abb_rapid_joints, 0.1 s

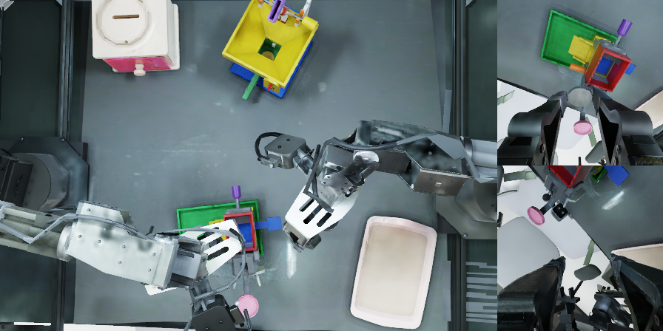R joints -9 -3 11 37 73 29, -73 -79 239, -55 24 -80, 53 -64 -56, 44. L joints -13 4 0 -5 80 49, -101 84 223, -12 -10 -99, 47 -88 3, 28. Camera 6 -4 876, 5 3 -100, 1 -100 -3
T_ROB_R: MoveAbsJ [-9.3,-2.6,11.3,37.4,73.1,28.9], vmax, fine, tool0;
T_ROB_R: g_MoveTo 44.1;
T_ROB_L: MoveAbsJ [-12.5,3.6,-0.2,-5.4,79.7,48.9], vmax, fine, tool0;
T_ROB_L: g_MoveTo 28.4;

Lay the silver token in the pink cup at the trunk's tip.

T_ROB_R: MoveAbsJ [-8.9,-2.9,11.1,37.8,72.6,28.7], vmax, fine, tool0;
T_ROB_R: g_MoveTo 43.8;
T_ROB_L: MoveAbsJ [-15.3,9.5,-7.9,-6.2,82.6,53.8], vmax, fine, tool0;
T_ROB_L: g_MoveTo 0.0;
